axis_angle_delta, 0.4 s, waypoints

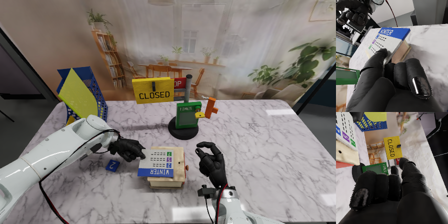R 350 -119 242, 59 46 66, -80 28 52, 23, tips 19 -122 196, 20 -155 194, -3 -121 122, 12 -123 89, 27 -118 103. L 377 82 117, -28 -96 0, 0 0 -100, 6, tips -3 133 209, -14 145 195, -22 118 121, -8 119 114, 8 117 107. Camera 90 -12 704, 68 0 -73, 0 -100 0

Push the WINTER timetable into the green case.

right position: 0.0 0.0 0.0; rotation: 0.67 -0.66 -0.34 0.1; gripper: 2.6; index: 0.0 0.0 0.0
left position: 0.9 0.5 6.8; rotation: -0.40 -0.58 0.71 17.0; gripper: 0.0; thumb: 0.0 0.0 0.0; index: 0.0 0.0 0.0
